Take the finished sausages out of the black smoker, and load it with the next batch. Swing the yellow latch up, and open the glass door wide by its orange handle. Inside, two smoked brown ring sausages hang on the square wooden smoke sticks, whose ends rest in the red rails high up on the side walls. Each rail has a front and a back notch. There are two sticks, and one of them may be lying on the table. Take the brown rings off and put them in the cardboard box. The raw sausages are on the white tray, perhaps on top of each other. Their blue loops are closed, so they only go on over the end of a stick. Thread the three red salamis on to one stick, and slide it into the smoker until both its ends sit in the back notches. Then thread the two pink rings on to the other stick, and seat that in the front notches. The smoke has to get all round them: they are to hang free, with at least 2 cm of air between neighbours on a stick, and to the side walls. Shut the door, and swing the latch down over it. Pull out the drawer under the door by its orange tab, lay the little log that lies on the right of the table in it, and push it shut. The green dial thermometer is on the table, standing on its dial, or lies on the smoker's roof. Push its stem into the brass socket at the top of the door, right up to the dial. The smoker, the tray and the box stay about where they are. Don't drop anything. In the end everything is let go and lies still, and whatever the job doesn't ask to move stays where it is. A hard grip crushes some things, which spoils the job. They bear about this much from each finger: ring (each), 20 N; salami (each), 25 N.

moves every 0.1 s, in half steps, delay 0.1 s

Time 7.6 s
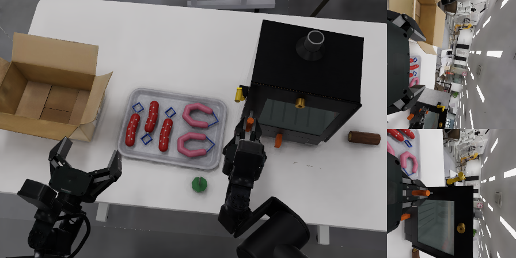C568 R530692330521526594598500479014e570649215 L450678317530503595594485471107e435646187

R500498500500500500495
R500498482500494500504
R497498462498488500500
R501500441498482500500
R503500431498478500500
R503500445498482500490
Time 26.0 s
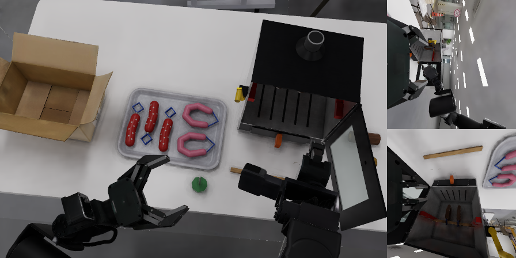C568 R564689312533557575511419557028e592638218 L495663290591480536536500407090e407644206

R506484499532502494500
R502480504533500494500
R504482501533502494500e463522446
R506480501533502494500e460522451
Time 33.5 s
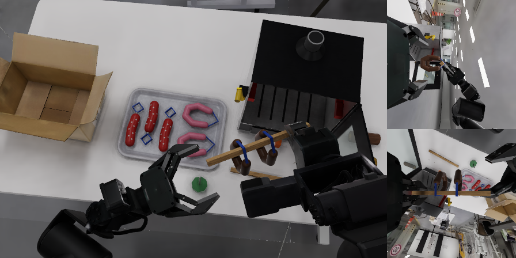C568 R543653309491570571475429566010e611620219 L509664295591480536537500407090e416649212

L564502526
L547500520500502498500
L536500516e516504532
L538502515e512504535
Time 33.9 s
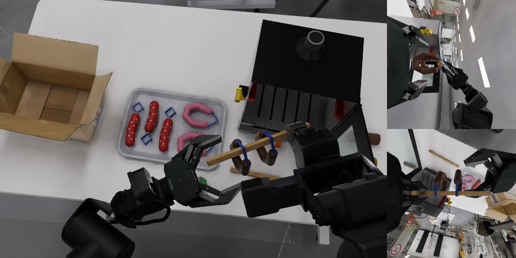C568 R543653309491570571475429566010e611620219 L520664300591479536536499407090e424652217

L527498507502502502494
L510498501502502500494
L502502500500500500488
L500502500498500500488
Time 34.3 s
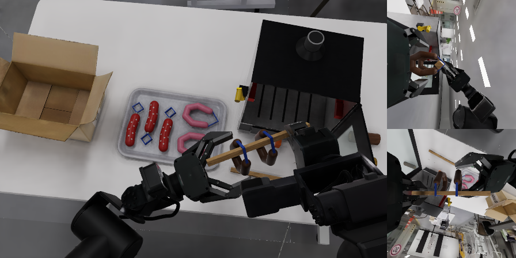C568 R543653309491570571475429566010e611620219 L524663301591479535536500407085e426652221

L502502498500500500488
L502502498500500500488
L502502498498500500488
L500502500500500500488
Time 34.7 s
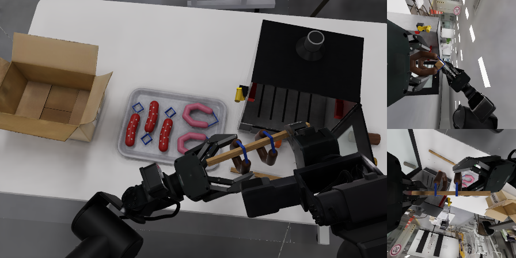C568 R543653309491570571475429566010e611620219 L524664301591479535536500407068e426652221

L500500500500500500489
L500500500500500500494
L500500500500500500494
L487494496500500500494
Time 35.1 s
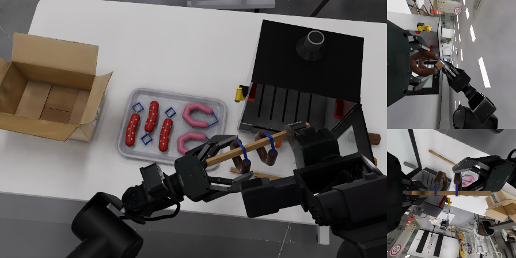C568 R543653309491570571475429566010e611620219 L524664301591479535536500407067e425652221

L477488493500500500504
L454492484
L437498478
L430502474
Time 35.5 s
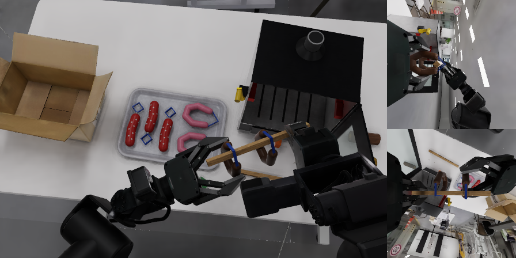C568 R543653309491570571475429566010e611620219 L518662299591479535536500407067e420651218

L458502483
L456502483498498502500
L441498479495496505500
L428502475493494507500
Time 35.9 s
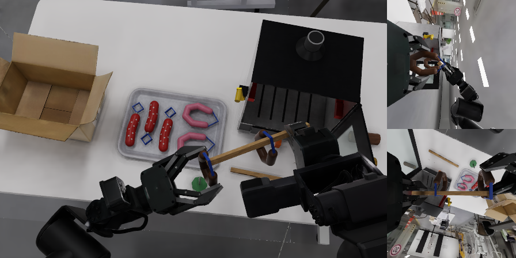C568 R543653309491570571475429566010e611620219 L507662295591480536536499407067e412647213

L428506491487492512500
L429510509482488516500
L445504511486490514500
L447504515486490514500
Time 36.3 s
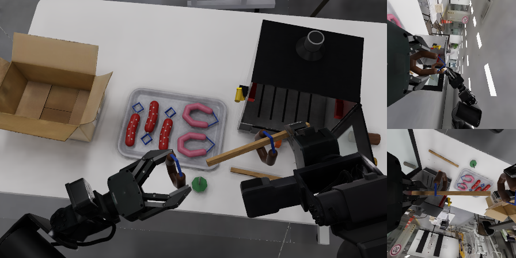C568 R543653309491570571475429566010e611620219 L493664295590492544543493410067e399639208

L439506526482486516500
L446504523486490514500
L448506521486490514500
L437508528482486516500
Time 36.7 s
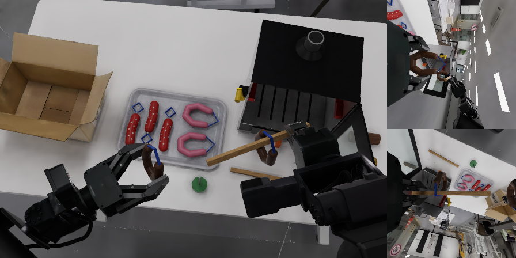C568 R543653309491570571475429566010e611620219 L482665299585507551552487416067e389631208

L444504523486490514500
L446504523486490514500
L439508528482488516500
L447504525486490514500
